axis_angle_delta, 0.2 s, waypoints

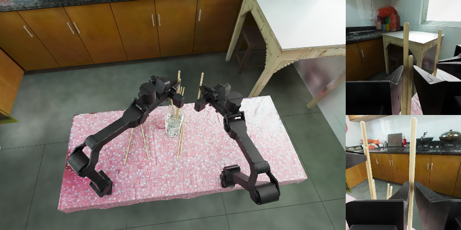R 374 -188 316, 85 52 -9, 52 -85 -7, 5. L 384 -74 347, 69 -72 -10, -72 -70 4, 12. Camera -123 -29 989, 47 -2 -88, -6 -100 -1

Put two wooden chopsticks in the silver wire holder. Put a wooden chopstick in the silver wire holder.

right position: 0.0 -0.1 0.0; rotation: 0.00 0.54 0.84 0.1; gripper: 0.1
left position: -0.4 0.2 -3.6; rotation: 0.34 -0.93 0.15 0.3; gripper: 1.0
